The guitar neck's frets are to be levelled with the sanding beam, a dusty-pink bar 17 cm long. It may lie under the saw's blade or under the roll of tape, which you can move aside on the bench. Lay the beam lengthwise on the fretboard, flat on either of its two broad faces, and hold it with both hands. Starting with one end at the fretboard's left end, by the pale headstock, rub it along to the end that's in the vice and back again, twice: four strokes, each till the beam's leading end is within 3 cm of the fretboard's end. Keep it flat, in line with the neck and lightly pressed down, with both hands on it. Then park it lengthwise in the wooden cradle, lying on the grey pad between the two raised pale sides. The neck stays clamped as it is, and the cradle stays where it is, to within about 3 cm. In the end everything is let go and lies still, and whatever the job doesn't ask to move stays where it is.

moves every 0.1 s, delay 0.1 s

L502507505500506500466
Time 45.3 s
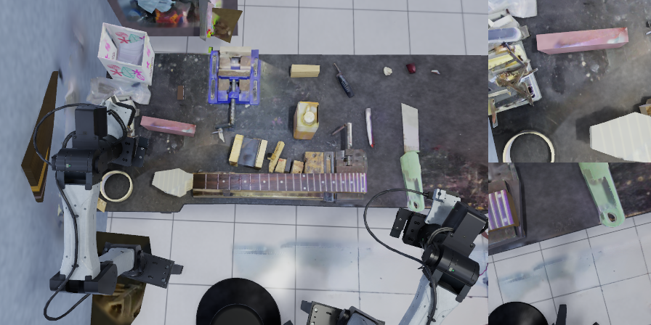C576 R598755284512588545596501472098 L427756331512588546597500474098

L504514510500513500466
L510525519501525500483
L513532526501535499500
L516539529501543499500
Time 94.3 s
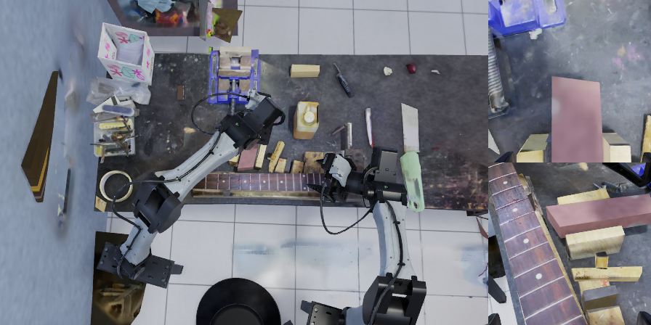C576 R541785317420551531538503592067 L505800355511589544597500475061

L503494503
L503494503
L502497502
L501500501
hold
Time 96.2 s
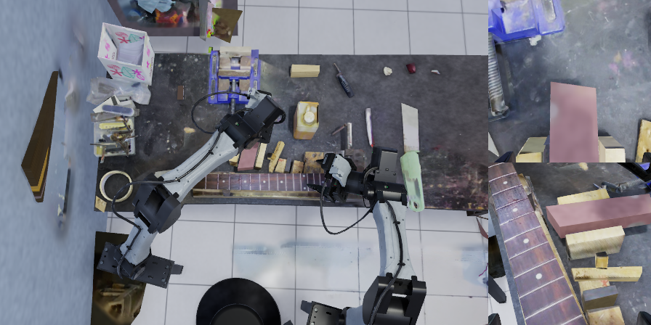C576 R541785317420551531538503592067 L506798356512588546597499475061

done
